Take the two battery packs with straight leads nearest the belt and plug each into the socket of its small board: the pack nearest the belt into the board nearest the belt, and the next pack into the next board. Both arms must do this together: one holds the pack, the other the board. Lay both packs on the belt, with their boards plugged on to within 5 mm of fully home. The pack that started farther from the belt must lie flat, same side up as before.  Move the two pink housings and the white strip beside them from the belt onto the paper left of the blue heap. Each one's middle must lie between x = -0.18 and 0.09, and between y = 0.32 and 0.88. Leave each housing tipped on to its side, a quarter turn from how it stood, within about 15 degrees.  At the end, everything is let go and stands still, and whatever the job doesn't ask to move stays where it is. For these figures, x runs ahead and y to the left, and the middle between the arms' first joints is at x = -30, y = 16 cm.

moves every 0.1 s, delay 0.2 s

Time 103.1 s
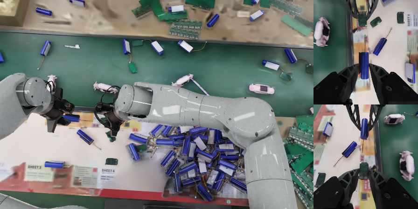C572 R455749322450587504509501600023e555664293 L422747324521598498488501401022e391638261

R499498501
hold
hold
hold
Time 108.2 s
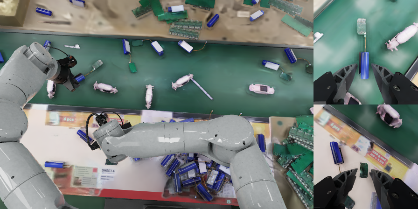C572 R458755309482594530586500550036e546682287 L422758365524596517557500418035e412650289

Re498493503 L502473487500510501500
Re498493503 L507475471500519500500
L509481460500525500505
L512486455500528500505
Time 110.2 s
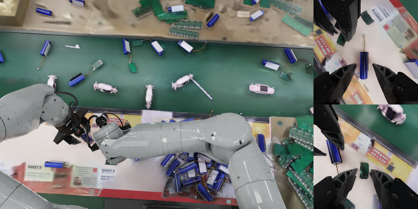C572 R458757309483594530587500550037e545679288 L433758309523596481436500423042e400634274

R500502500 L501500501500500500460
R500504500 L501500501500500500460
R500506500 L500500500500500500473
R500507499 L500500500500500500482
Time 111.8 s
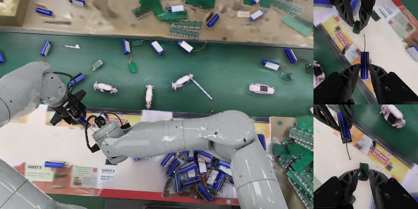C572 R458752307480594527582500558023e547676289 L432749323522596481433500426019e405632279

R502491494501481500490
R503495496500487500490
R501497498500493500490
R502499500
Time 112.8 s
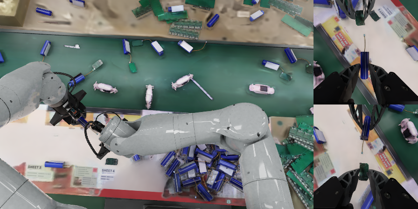C572 R458747304472594519557501582023e552670292 L432749322522596481433500426019e404632279

L506499494
L506500495
L506500496
L507500495
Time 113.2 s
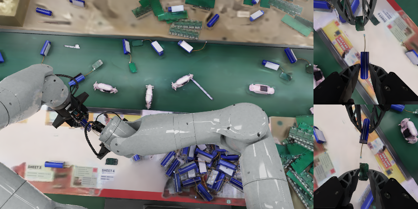C572 R458747304472594519557500582023e552670292 L435748320522596481433500426019e404631277

L507500495
L506500496
L503500498
L502500499
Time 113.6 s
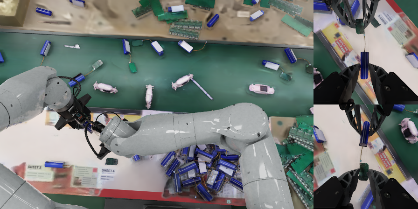C572 R458748303472594519557500582023e552670292 L436748318521596481433500426019e404630277

L500500500
hold
hold
hold
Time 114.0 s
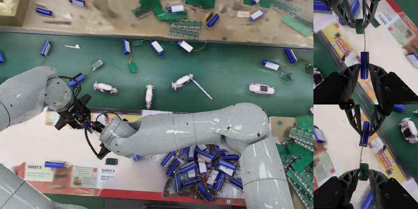C572 R458748303472594519557500582023e552670292 L436748318521596481433500426019e404630277

hold
R500500501500500500515
R500500501500500500515
R500500500500500500511
hold
R504490496e503486504
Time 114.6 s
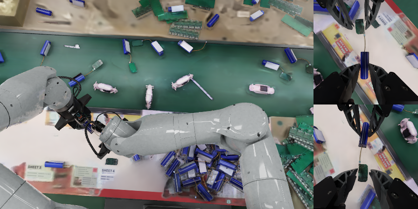C572 R458748304472594520557500582036e552670292 L437748318522596481433500426019e404630277

R508481493e508480505
R523477506504494500500 L507497508500495500490
R534476515505488500500 L514494516500489500490
R543482530506483499506 L523489527500481500490
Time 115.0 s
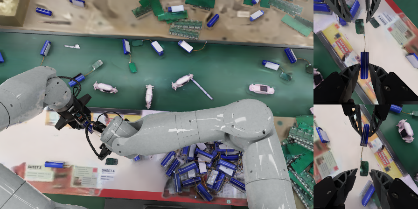C572 R461743303471594519556500583036e556665293 L437748319522596481434500425019e404630277

R545488539508479500506e547473496 L530486534500475500490
R550494543507480500507e544465493 L533487538501473501490
R553496544508479498500 L534490538501472501490
R555499546509478498500 L535496538501473500490
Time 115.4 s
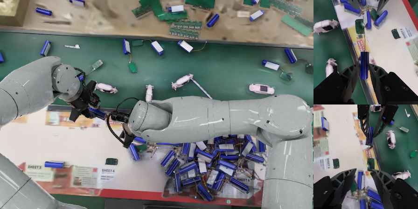C572 R476736314464591519531492595043e573656292 L448744330527595488461500408019e408630281

R556502547509479498500 L535501538501473500490
R555507546508480497500 L534508538500472500490
R553510544508480498500 L535513538500473500490e521521521
R552514543508481498500 L534517536500473500490
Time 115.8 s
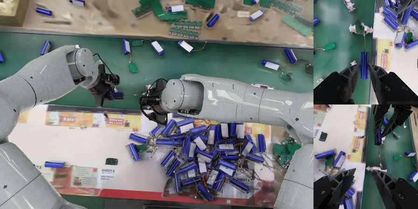C572 R496736331458589517497480598045e585644288 L463743345529596501504500400019e416632288

R552517542507481498500 L534519534500473499490
R548518539506482499500e504519500 L520525521500485500490
R545519537506484499500e501525502 L508529508500497500490
R531515526504489500500 L500522502e514507507
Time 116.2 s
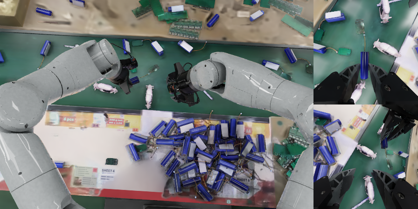C572 R515740348454588513466469589045e587643286 L476750359527596512540500409019e425641296

R522511518503493499500 L500513501e513499505
R510507507501496499500 L496505503
R505505501 L497501503
R500503498 L499499502
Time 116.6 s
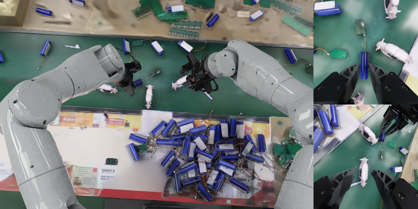C572 R527744358453587512452464580045e587650287 L477758360527596512542499409019e430644299

R501503499 L500499502
R501503499 L500499502
R501502499
hold
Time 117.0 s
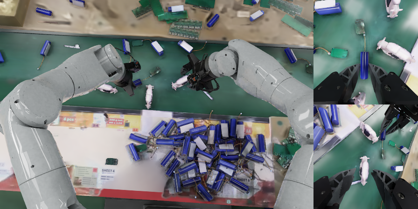C572 R527745358453588511452464580045e586650287 L477758360527596512542499409019e430644299

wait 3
R497506502 L500500500500500500518
R495512505500502500500 L500500500500500500518
R493518506 L500500500500500500513
R494521507 Le507493502
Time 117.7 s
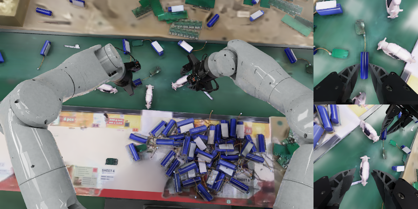C572 R527747359453588511452464580045e585652288 L477758360527596512542500409028e430644299

R495519506 L500490500e506485500
R497516505 L497481500
R498508503 L505477496502493502500
R499502501 L510478492503486503500
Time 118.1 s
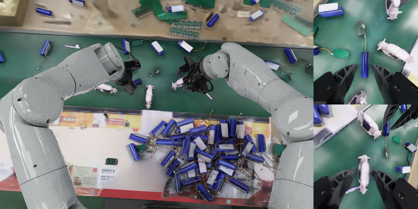C572 R525754361453588511453464581045e580657290 L477755361526596512542500409035e431641299

L519484486504481504506
L521491485506477506506
L524495481505477506507e514493504
L524496481505477506500e524493507
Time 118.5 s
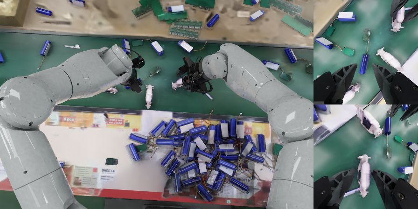C572 R525756361454588511453465581045e579658290 L480747359515596525563510423039e430635297

L522495483506477507506
L522496483505476506500
L522498483505476506506
L521498484506476507500
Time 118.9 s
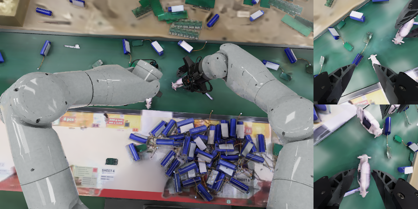C572 R525756362454588511453465581045e579658290 L488744353494593536585524453046e439634299

L516505486505478506505e541508506
L511512488504481505500e535514505
L498521494502490504500
L492528497
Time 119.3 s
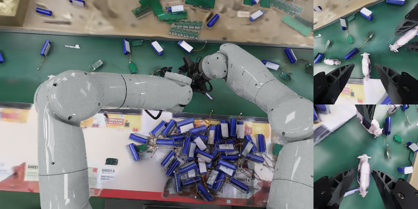C572 R525756362454588512453464581045e579658290 L495744348473588538593534486053e453637302

L487526498
L489522498
L493512498
L496505498
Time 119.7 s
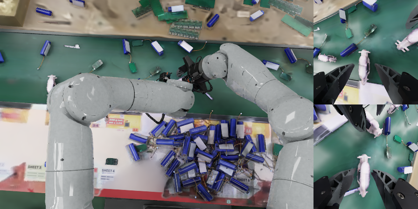C572 R524756362454588512453464581045e579658290 L493752347470588538593536491053e457643303

L498502499
L498502499
L498502498
L498502498
L499501498
hold
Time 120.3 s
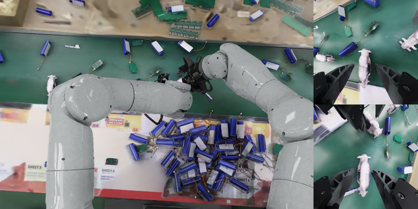C572 R525756362454588512453464581046e579658290 L492755347469588537593536491053e457644303

hold
hold
R500500500500500500460 L500500500500500500460
R500500500500500500460 L500500500500500500460
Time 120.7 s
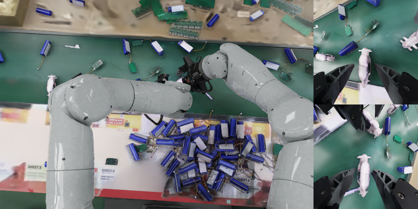C572 R525756362454588512453464581046e579658290 L492755347469588537593536492053e457645303

R500500500500500500470 L500500500500500500461
R501501500500500500472 L500500500500500500471
R501501500500500500472 L500500500500500500472
R501501500500500500472 L500500500500500500472
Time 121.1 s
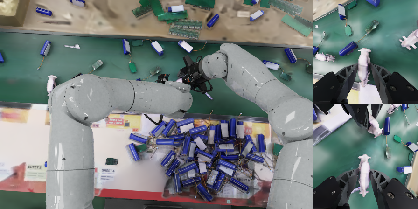C572 R524755362453588512453464581029e579658290 L492755347469588537593536492029e457644303

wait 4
R500495499 L500494500
R500488499 L500487500
R499478500 L500478501500500500473
R498471501 L500473502500500499473
R497474502 L501477502501500499473
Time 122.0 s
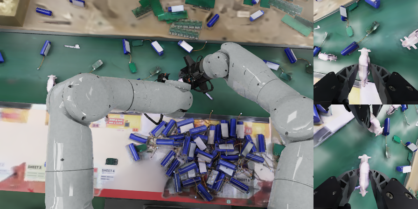C572 R525753361454588511453465581027e580657290 L492752346469588537593536492028e457642303

R497481501 L500483502
R497489500 L500492501
R498494501 L500496501
R498496501
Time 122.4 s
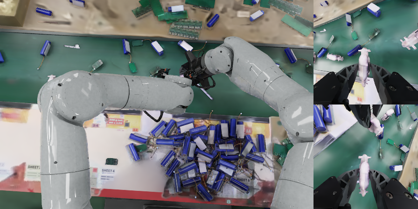C572 R525746362454588512453465581027e583652289 L492745347470588537593536492028e454637302

R497497501
R497497501
R497497501
R498497500
R499498500
hold
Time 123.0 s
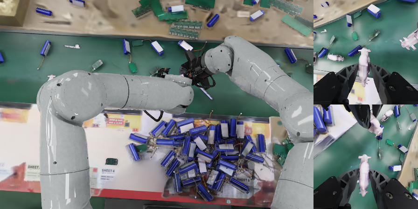C572 R525745362454588512453464581027e583651289 L492744347470588537593536492028e454637302

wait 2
R490497495496503501490 L490500497501498497490
R480494489492507501490 L481500494502496493490
R464489482487511502490 L465500489503494488490
R454485476483514502490 L455500485504492484490
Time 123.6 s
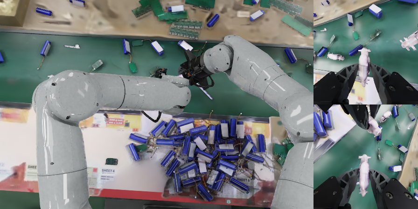C572 R523744360453588510457468584027e582651289 L490744346472588538594532494028e449636301

R447483473481515502490 L446500481504491482490
R445483472480516503490e481508506 L446500479505491481490
R444486471480516503490e480513505 L444500477505490481490
R443489470479517504490 L444500477504490480490
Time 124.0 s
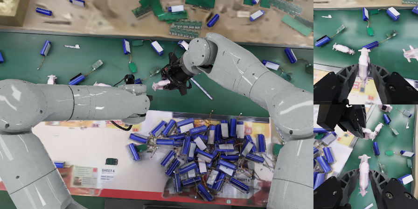C572 R504738351452588498479491597027e575651292 L471743341490590542599508506028e422633291

R443494470478517504490 L443501478504489480490e429529413
R443498471478518503490 L444502479505488480490e440551393
R444504470479518502490 L446503479505488479490
R444507469479517503490 L447502481505489478490
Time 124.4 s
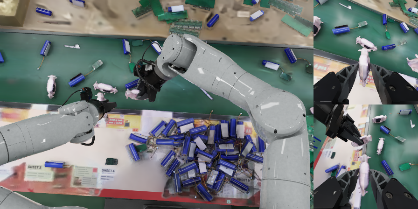C572 R481733339445582484505522597027e566656293 L447743334510587549596479519028e393643260

R445513469478517503490e472538494 L442501483506487476490e522580390
R445517469478517503490e470541490 L432503482506485477490e529547418
R443518467478518504490 L432505481505486480490
R445519468478517504490 L437504482505488481490
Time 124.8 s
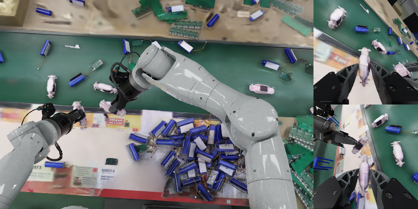C572 R461735329438575477526547585027e556666293 L431743327528579555584452527028e388672219

R447521468478517504490 L440509482505488482490
R450523470478517503490 L444512483504489483490
R469527479486509502490e469514484 L465520489501493490490
R488531489495503500490 L484527496500497498490e494498510
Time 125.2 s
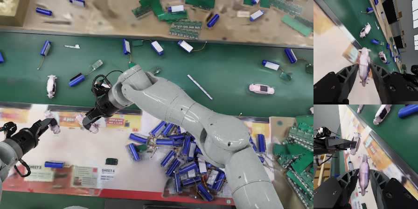C572 R435744317426562474543573553027e541682286 L404745319540562568557425534028e395679203

R501527499 L498521499e493495509
R501517498 L500515497
R500508499 L500508498
R501505499 L499502500
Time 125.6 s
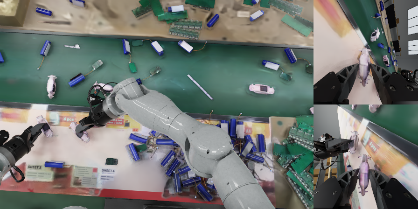C572 R430752313424559473544578544026e532685281 L397753318541559570552422536028e395679205

R501503498
R501503498
R501502499
hold
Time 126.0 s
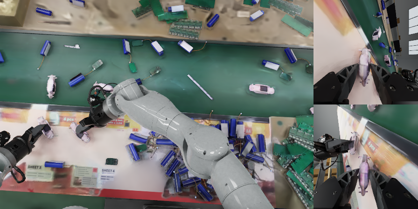C572 R430754313424559473545578544026e530685281 L397754318541559570551422536028e394679206

hold
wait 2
R500500499500499500515 L500500500500500500514
R500499499500500500515 L500500500500500500513
R500499501500500500512 L500499500500500500511
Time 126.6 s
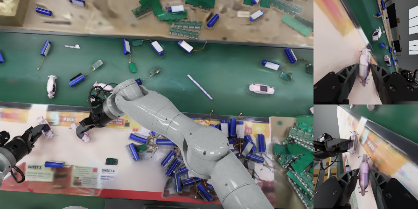C572 R430754312424559473545578544027e530685281 L397754318541559570552422536028e394679206

R499497500
R509500504 L496499493
R517499507 L493499486
R523495510 L489498480e500488489
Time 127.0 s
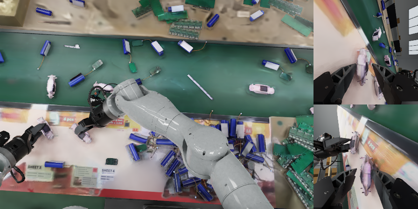C572 R430754312424559473544578544040e531685281 L397754317541559570552422536040e394678205

R522490509 L487496478e499485489
R527478512502500499500e538488516 L486483480
R532469514503500497500e544481518 L486470482
R545473519507499492495 L484463487500500501518
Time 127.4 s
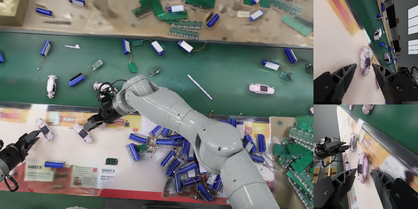C572 R439751315424559473545578544040e541685284 L393752310541559570551422536040e395674201

R552478522508499490495 L480463489500499501518
R554478524508500490493 L483471493500499500516
R554478524508500489500 L488481495500500500508e498488497
R554481524508500489494e532464507 L494491497e498491499
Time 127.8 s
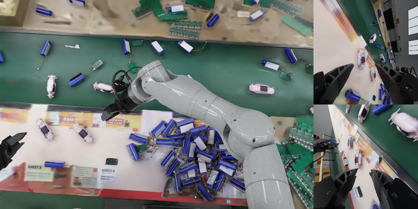C572 R458742323432570478554568550035e559677289 L386738305541559570551422536058e396669196

R554483525508500489500e529459505 L498498498
R559490526509500487494
R558493525509500488500
R558500524509500488500
